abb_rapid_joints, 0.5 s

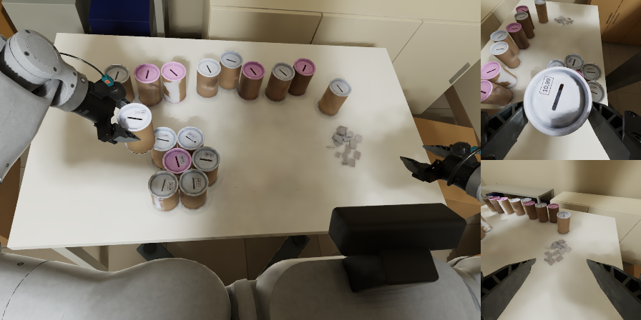R joints 8 26 -34 -111 63 10 22, 360 -401 184, 75 31 -58, 38 -93 -1, 82. L joints 28 -18 -25 -81 -29 11 -77, 424 296 208, 10 -57 -82, -99 -16 -1, 70. Camera 2 179 856, 45 -16 -88, -9 -99 14
T_ROB_R: MoveAbsJ [8.5,26.2,-33.8,-111.1,63.3,10.3,22.1], vmax, fine, tool0;
T_ROB_R: g_MoveTo 81.6;
T_ROB_L: MoveAbsJ [28.0,-18.4,-24.8,-81.2,-29.1,11.2,-77.1], vmax, fine, tool0;
T_ROB_L: g_MoveTo 69.6;

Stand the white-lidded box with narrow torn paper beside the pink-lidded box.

T_ROB_R: g_MoveTo 82.6;
T_ROB_L: MoveAbsJ [38.5,-22.2,-19.6,-72.9,-26.3,-7.6,-71.3], vmax, fine, tool0;
T_ROB_L: g_MoveTo 58.8;
